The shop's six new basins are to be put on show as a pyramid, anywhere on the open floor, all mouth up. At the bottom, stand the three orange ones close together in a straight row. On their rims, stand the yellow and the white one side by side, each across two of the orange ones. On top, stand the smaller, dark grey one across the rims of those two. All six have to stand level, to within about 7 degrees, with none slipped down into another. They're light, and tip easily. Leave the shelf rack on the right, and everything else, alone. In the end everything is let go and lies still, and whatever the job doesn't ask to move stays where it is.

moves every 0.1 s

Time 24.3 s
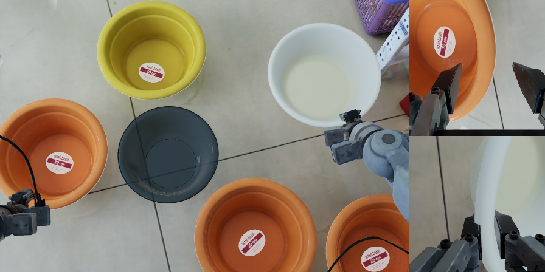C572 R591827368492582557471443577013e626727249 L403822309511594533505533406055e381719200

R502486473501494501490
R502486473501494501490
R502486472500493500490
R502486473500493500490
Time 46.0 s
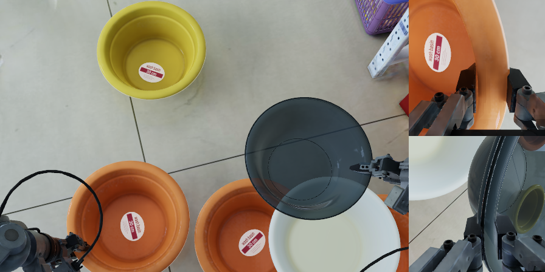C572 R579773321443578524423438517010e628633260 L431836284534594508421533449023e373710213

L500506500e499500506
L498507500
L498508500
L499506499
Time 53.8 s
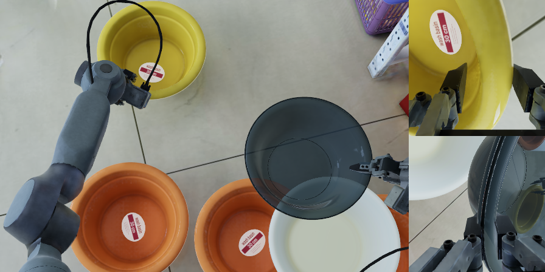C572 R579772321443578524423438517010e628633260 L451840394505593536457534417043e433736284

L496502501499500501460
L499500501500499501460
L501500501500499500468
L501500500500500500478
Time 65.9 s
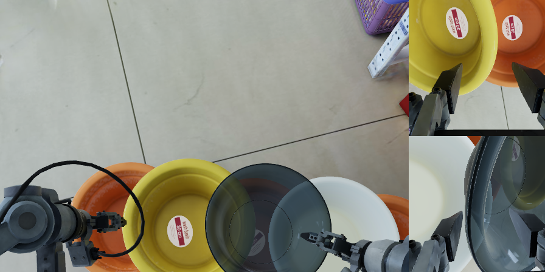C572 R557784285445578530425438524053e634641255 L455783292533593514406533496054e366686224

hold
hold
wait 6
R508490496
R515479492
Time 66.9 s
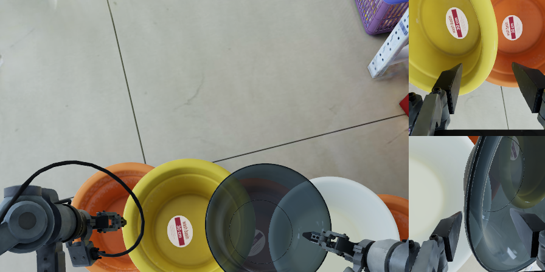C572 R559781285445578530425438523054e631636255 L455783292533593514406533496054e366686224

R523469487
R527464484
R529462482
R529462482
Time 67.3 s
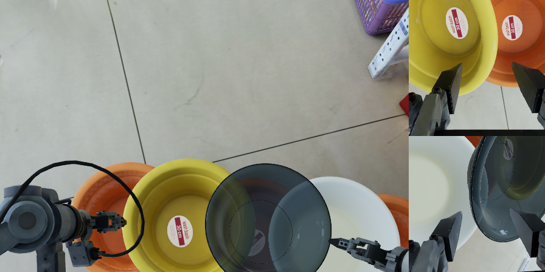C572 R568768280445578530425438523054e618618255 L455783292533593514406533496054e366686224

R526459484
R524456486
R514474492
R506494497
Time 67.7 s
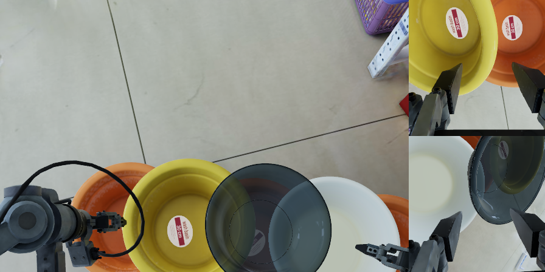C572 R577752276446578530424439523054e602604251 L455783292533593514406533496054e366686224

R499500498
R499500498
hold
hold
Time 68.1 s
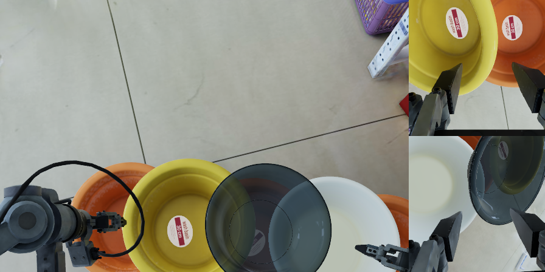C572 R577752275446578530425439523054e602604251 L455783292533593514406533496054e366686224

hold
hold
hold
hold
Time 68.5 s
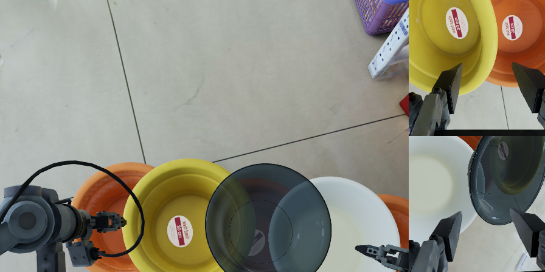C572 R577752275446578530425439524054e602604251 L455783292533593514406533496054e366686224

hold
hold
hold
hold
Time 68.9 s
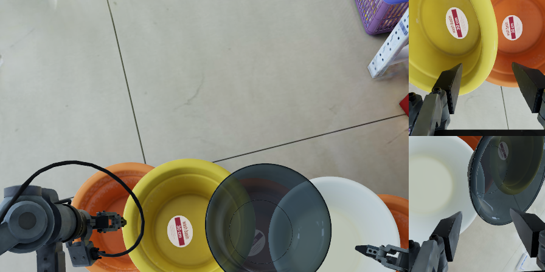C572 R577752275445578530425439524054e602604251 L455783292533593514406533496054e366686224

hold
hold
hold
hold
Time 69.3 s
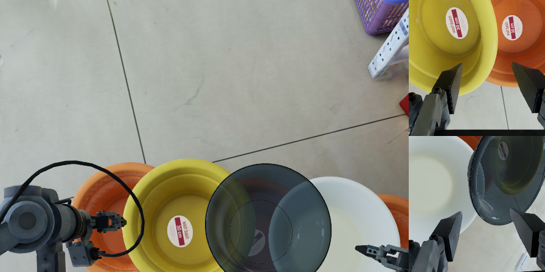C572 R577752275445578530425439524054e602604251 L455783292533593514406533496054e366686224

done
